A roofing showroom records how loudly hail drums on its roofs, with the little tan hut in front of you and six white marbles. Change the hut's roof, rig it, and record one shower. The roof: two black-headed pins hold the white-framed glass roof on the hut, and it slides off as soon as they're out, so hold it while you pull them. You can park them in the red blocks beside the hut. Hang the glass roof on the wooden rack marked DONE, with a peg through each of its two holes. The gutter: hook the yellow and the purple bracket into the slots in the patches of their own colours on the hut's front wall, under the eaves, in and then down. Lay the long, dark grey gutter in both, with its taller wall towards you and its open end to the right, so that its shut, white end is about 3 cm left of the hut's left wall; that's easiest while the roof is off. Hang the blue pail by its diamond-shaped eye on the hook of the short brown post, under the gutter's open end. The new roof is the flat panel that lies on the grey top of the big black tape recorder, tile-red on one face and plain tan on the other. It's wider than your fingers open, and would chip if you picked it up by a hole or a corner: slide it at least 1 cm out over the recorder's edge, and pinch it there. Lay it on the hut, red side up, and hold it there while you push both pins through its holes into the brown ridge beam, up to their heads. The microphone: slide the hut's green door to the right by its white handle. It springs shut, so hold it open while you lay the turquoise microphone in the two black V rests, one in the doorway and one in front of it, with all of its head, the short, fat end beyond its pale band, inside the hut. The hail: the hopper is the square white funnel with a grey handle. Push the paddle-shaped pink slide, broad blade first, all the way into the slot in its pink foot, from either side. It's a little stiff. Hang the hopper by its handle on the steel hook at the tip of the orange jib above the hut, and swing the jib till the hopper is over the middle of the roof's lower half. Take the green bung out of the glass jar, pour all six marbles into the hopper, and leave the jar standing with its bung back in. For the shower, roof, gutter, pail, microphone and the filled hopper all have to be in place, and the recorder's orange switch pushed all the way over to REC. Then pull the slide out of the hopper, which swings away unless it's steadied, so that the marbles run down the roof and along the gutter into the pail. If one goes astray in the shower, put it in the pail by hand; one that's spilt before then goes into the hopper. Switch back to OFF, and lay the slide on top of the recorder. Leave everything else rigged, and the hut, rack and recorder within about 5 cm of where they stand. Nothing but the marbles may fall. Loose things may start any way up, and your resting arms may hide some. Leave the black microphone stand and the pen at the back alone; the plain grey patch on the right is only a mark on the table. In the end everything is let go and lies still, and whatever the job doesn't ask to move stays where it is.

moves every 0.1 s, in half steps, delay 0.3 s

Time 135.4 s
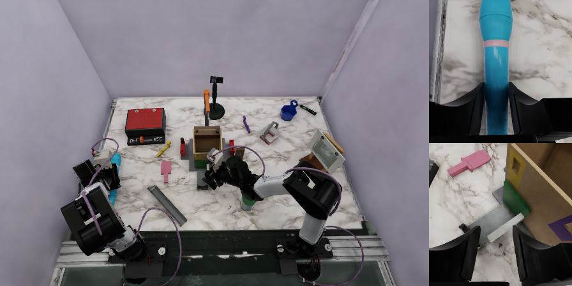C557 R496723362422540548552499585050 L399732357489569571599498517034

R506502495 L497494503
R504502496 L497492503
R504502496 L497492503
R504502496 L497494503
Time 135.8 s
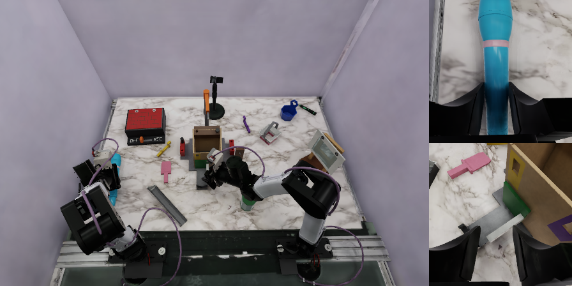C557 R496723362422539548552498585050 L399733357490570571599498517034

R503502495497500497508 L497494503
R504502496497500497508 L497492503
R504502496497500497506 L497492503
R504502496 L497492503
R504502496 L497492503
R504502496 L497492503
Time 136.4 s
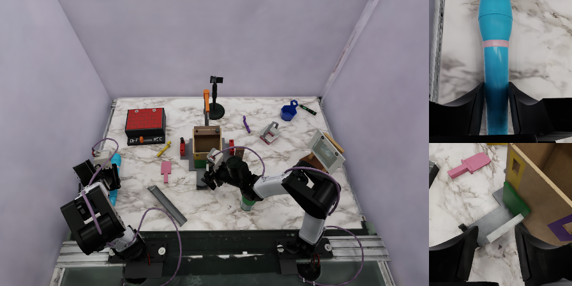C557 R496723362422539548552498585057 L399733357490570571599498517034

R504512499496498496500 L506472492496500498490
R505520503493498495500 L514452480491500492490
R504528507493498495500 L522428473488498489490
R506534513493498495500 L521412476489494491490
R508534512493498495500 L541422471485492489490
